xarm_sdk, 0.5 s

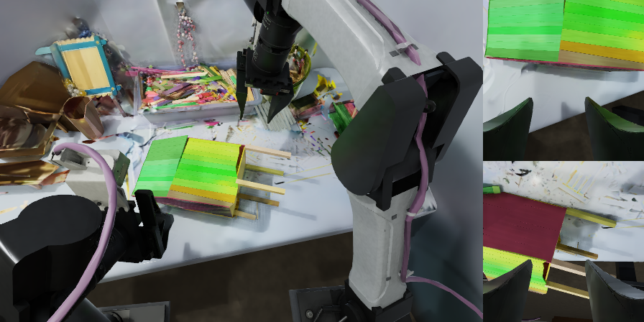R 368 -68 156, -2 15 -99, -10 -98 -15, 54. L 171 125 142, 73 -27 -63, -17 -96 23, 54. Camera 60 -1 557, 45 -7 -89, -8 -100 3
right.set_servo_cartesian([368.5, -67.6, 155.6, -171.5, 1.9, -5.5])
right.set_gripper_position(529)
left.set_servo_cartesian([171.2, 125.4, 142.4, 160.1, -48.2, 5.2])
left.set_gripper_position(531)

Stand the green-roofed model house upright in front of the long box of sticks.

right.set_servo_cartesian([387.9, -28.1, 115.1, -172.3, 5.1, -10.1])
right.set_gripper_position(531)
left.set_servo_cartesian([157.2, 93.1, 89.6, 147.8, -53.4, 12.2])
